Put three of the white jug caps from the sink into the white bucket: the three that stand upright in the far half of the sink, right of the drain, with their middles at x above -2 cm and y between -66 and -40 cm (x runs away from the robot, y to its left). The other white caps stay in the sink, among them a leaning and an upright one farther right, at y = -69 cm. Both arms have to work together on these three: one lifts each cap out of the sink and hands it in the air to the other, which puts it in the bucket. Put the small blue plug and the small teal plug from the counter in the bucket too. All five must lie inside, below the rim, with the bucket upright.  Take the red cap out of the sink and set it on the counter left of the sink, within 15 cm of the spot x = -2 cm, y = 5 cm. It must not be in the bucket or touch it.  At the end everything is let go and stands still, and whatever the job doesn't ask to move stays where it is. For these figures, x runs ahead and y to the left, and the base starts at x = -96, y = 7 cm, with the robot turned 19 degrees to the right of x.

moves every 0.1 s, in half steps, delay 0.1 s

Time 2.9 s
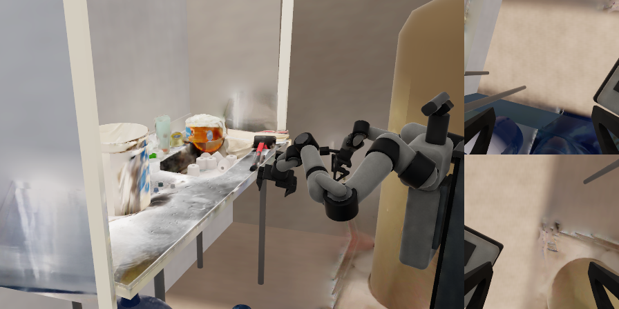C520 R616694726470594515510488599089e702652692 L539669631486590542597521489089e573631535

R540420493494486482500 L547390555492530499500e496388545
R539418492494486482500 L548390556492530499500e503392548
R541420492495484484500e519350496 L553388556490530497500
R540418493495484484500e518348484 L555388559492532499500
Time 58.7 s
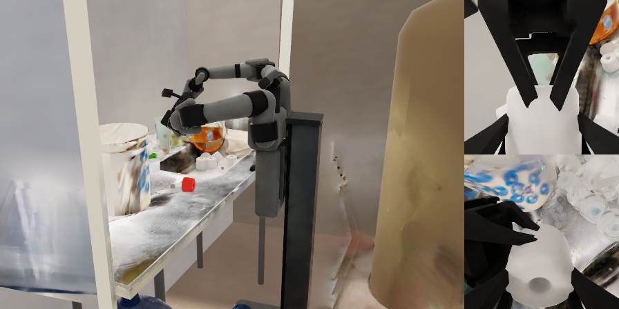C520 R442638747461557428460560569047e542589778 L441639749483525595583556500048e471599625

R500498500500500500518
hold
hold
hold
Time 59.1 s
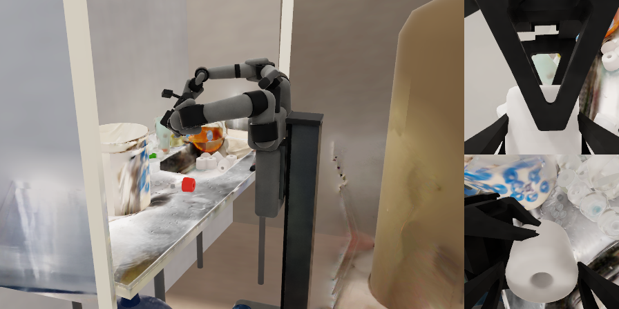C520 R443639746462558428460560569067e543589778 L440640748482525595583556501048e471599624

hold
R511482522 L496508489
R523464545 L489516478
R519472540 L492514482
R514472542504500501500 L487510473495500497490
R523478543506496498500 L484502465493500498490
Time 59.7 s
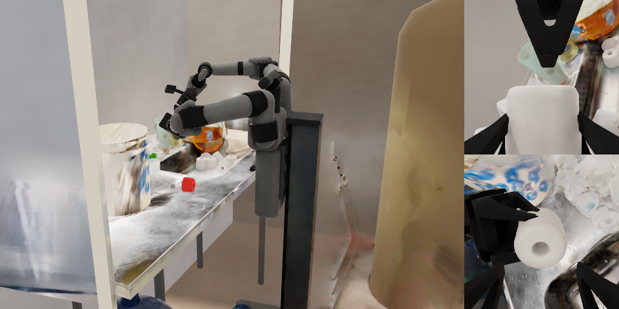C520 R446635752462558428460560569067e546588778 L439642746482525595583556501048e472600623

R523492556513496496500 L478486452488498496490
R521504556522494495500 L477468449484498495490
R519518551525492494500 L476452447480498496490
R517524545525492494500 L474444445478498497490
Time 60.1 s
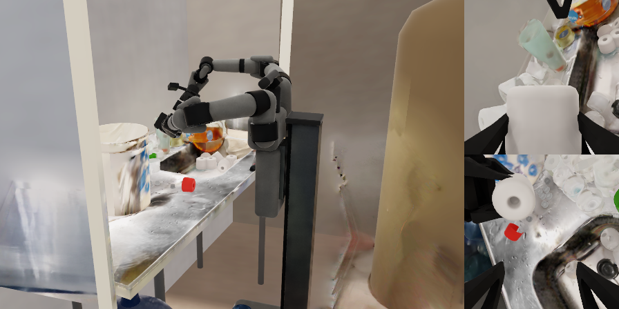C520 R450635762468567433458553574067e546587777 L434641737482535592584553496048e477595618

R509516527515494495500 L484458465485498499490e528474476
R509518527517494494500 L484458465487498498490e527478479
R514528535525490492500 L485464454481498494490
R511518528517494494500 L485472461484496497490
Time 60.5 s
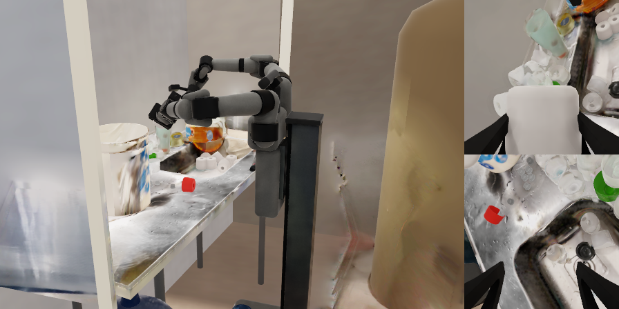C520 R452639770473577443456543579067e546586777 L431633729482547586586551490048e483589613

R509516527516492497500 L479454463487498500490
R512522536523490494500 L481456454481498494490
R511520528519494494500 L481460462486496496490
R508518525518494496500e499506504 L481454462487496498490
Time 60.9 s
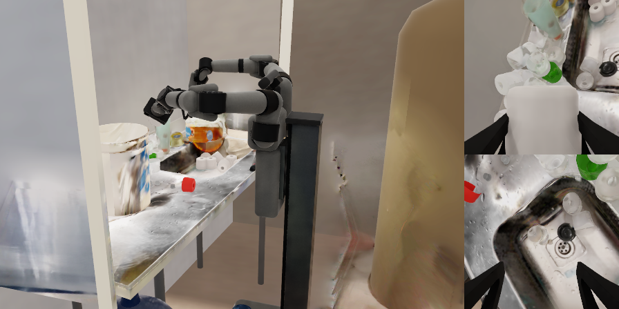C520 R455644776479586453454534582067e546586777 L427626721481558580587548486048e488584611

R512522536523490494500e499506504 L483458455479498494490
R513522525517492494500 L484462465487498498490
R511522528519492494500 L485456467487498500490
R514530535525490492500 L486464456482500495490
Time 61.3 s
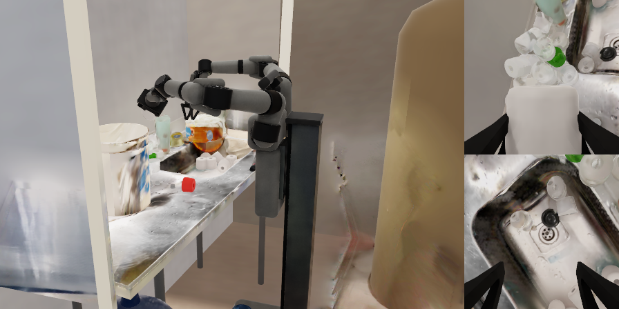C520 R456648783483592465451523584067e545587777 L423620714481566573588544483047e492580611

R519534544529488491500 L474460447480496498490
R515528539529486491500 L481456456483498499490
R515528539529486493500 L486470458484498497490
R513530540529488493500 L482474459484498497490e500496500
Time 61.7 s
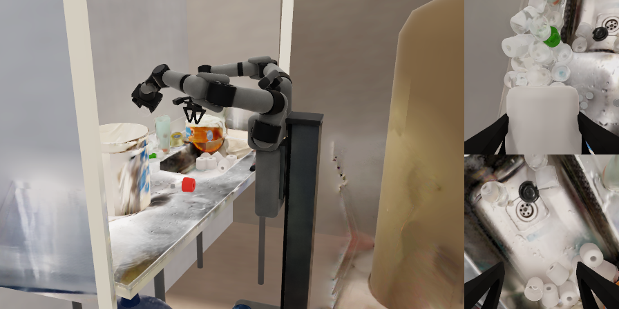C520 R460655792491598483446510584067e545587777 L419614704482576563590539480047e494577612

R514532542529488493500 L486478463484500497490e498498501
R512532542527488493500 L486480463486500496490
R508536537525488494500 L484494457485496494490
R508540537525490494500 L484490459486498496490
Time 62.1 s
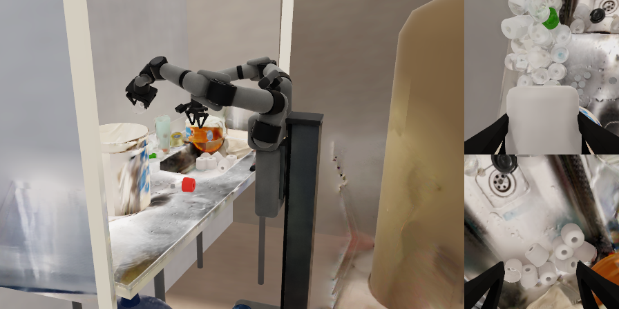C520 R463661801497600502440497580067e544588777 L415610696482582554591535477047e494577612

R509546533521490493500 L487488460484500497490
R508550531518492492500 L486488458484500497490
R504550532519492494500 L487488460487500498490
R504550530519492494500 L487490460487500498490
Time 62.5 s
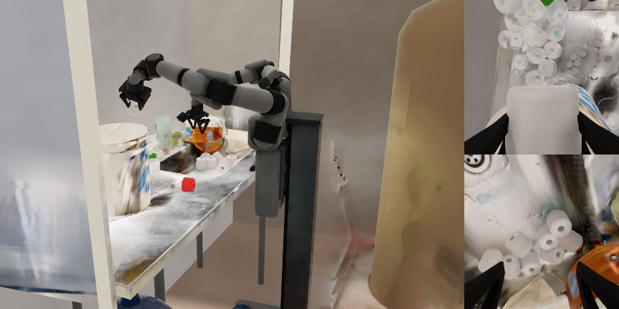C520 R464670808500599517435487575067e542591777 L412610687484588545592530476047e494576613

R507552534517494494500 L487492460487500498490
R504552532515494495500 L488494462486500496490
R503554528513494496500 L487498460486500496490
R502554527513496496500 L487498460487500498490
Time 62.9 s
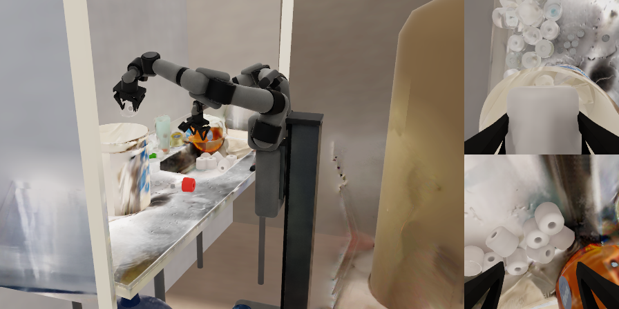C520 R465680814502596528431481570067e539595779 L408609678485592536593526475047e493576614

R503556528513496496496 L487498460487500498490
R503556528513496496500e483538512 L486498458486500496490
R505556528511496494500 L486500458486500496490
R506556525509496495500 L487502460488500496490
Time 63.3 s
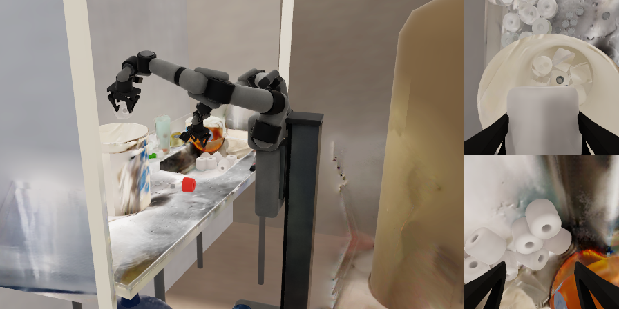C520 R466691820504593536429477566064e535601780 L404609669485595527594522474047e493576615

R504530518506498498500 L495500478492502496490
R500526513504498501500 L496502480492502496490
R496528514 L495500478491502497490
R499532515 L492500475493500498490
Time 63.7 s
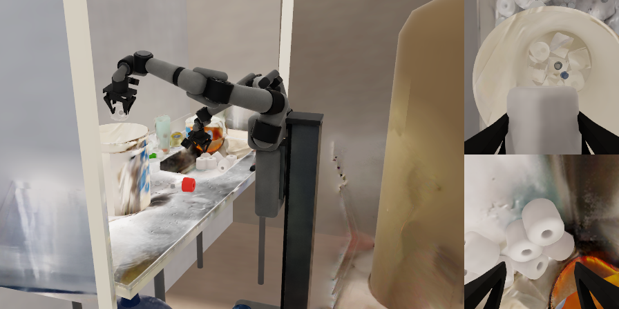C520 R466698823505591540428475565064e533606781 L402609664486597521594519473047e492576616

R501524510 L495500485
R499514509 L498498488495502497490
R497512509 L498498488495502497490e502492514
R497512511 L499498490495502497490e502490514
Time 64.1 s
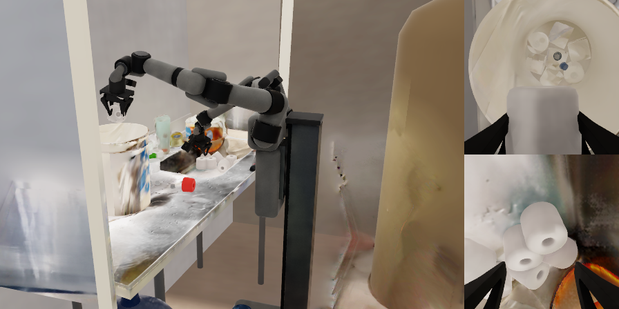C520 R467703825505591540428476565064e532609782 L401610660487598517595517473047e491576617

R499514509 L501496491
R498512507 L501490496498502501490
R496512508 L499492492
R499512509 L499494492496500499490
